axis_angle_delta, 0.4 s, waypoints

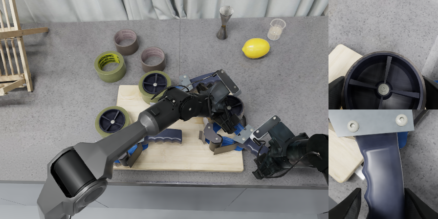R 213 -228 57, 25 23 -94, 61 -79 -3, 42. L 351 -147 67, 33 -62 -71, -88 -48 2, 81. Camera -3 -19 722, 47 7 -88, 3 -100 -7

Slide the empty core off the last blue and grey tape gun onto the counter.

right gripper: 2.5
left position: 0.2 0.1 0.6; rotation: -0.06 -1.00 0.03 3.9; gripper: 7.0
